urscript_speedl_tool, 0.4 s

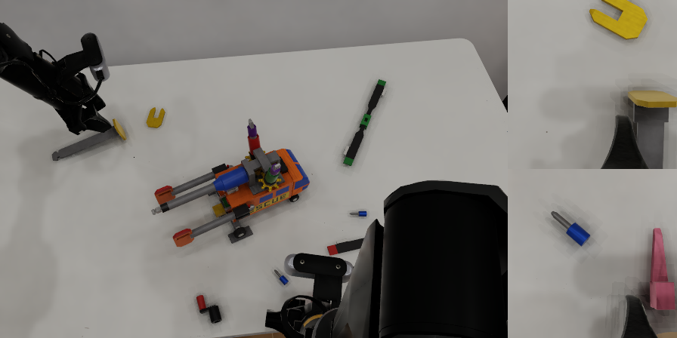R 93 691 162, 7 90 42, 99 -1 -14, 39. L -275 643 498, 39 91 16, 37 1 -93, 44. Camera 718, 0 86 51, 100 0 0

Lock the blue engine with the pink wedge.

speedl(in_tool([-0.010, -0.002, 0.021, 0.00, 0.00, 0.00]), a=5) # right
rq_move(156) # right
speedl(in_tool([0.000, 0.000, 0.000, 0.00, 0.00, 0.00]), a=5) # left
rq_move(141) # left
